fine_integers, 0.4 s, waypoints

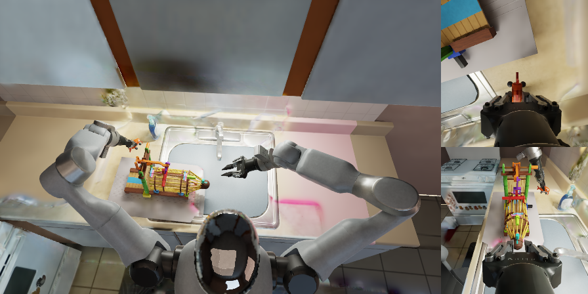R 386 22 237, 3 77 -63, 100 -3 1, 24. L 571 484 120, 43 -16 -89, 36 93 1, 22. Camera -95 11 1228, 52 3 -85, 6 -100 1
38587,2168,23676,-17164,-16814,-8247,2363,57071,48431,11971,4951,26242,-1075,2202

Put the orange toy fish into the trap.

38581,2166,23684,-17165,-16822,-8245,2356,52464,47784,14956,8952,25418,-2020,0
